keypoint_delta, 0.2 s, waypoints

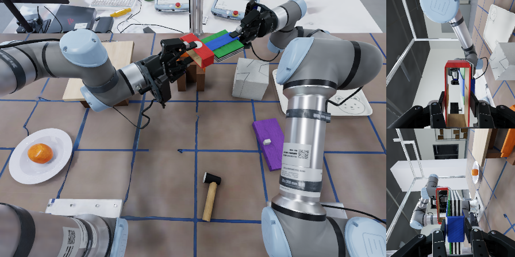R 127 437 586, -83 0 -56, 0 100 1, 30. L -7 406 489, 83 1 56, 0 100 -1, 39. Camera 725, -1 87 49, 100 1 0

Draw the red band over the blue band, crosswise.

R496490494498530502498470502 L500501500500460500500536500
